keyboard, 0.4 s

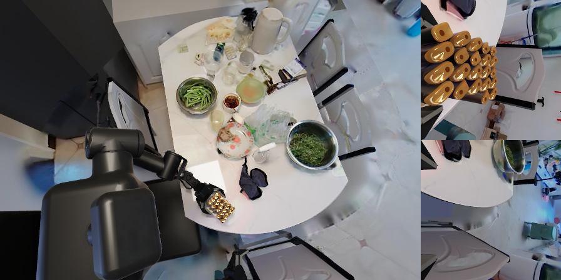R 160 848 -203, 76 58 29, 35 2 -94, 107. L 37 1017 2, 68 41 -61, -66 0 -75, 91. Camera 1068, 0 95 31, 100 0 0

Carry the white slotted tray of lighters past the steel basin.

L> a19 r10 w44 q6 x18
